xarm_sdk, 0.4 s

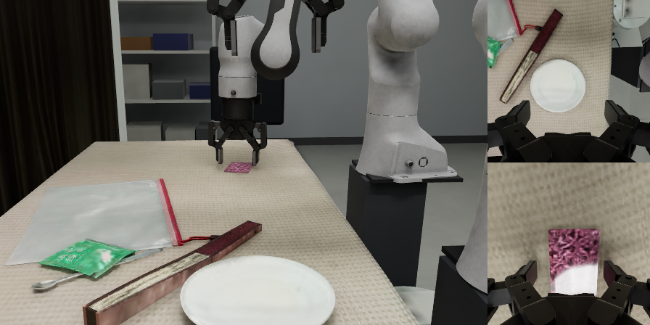R 355 -287 19, 0 0 -100, -97 23 0, 76. L 324 250 294, -4 0 -100, -100 2 4, 85. Camera 378 773 304, -4 -96 -26, -100 4 0
right.set_servo_cartesian([354.5, -287.1, 19.2, -179.9, 0.3, -103.2])
right.set_gripper_position(759)
left.set_servo_cartesian([323.8, 250.1, 293.7, 177.9, 0.2, -91.1])
left.set_gripper_position(849)

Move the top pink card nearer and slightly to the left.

right.set_servo_cartesian([350.6, -287.0, 19.4, -180.1, 0.3, -103.0])
right.set_gripper_position(760)
